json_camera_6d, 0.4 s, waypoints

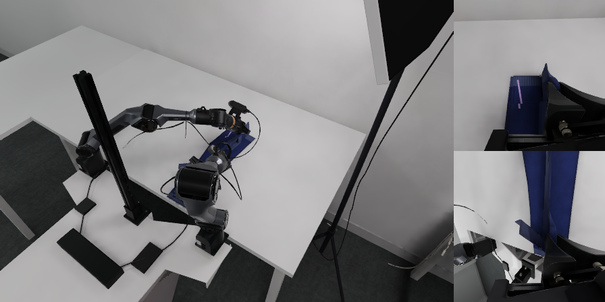R -105 94 1185, -38 27 89, 67 74 6, 12. L 67 -101 1364, 44 10 89, 77 46 -44, 12. Camera 1002, 1 -69 -73
{"right": {"position": [-0.105, 0.094, 1.185], "rotation": [0.637, -0.618, 0.460, 0.671, 0.739, 0.062], "gripper": 0.012}, "left": {"position": [0.067, -0.101, 1.364], "rotation": [0.451, -0.884, -0.126, 0.775, 0.458, -0.436], "gripper": 0.012}}

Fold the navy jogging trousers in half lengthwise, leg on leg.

{"right": {"position": [-0.100, 0.105, 1.198], "rotation": [0.645, -0.617, 0.451, 0.669, 0.741, 0.059], "gripper": 0.000}, "left": {"position": [0.071, -0.095, 1.367], "rotation": [0.431, -0.895, -0.119, 0.785, 0.436, -0.440], "gripper": 0.000}}
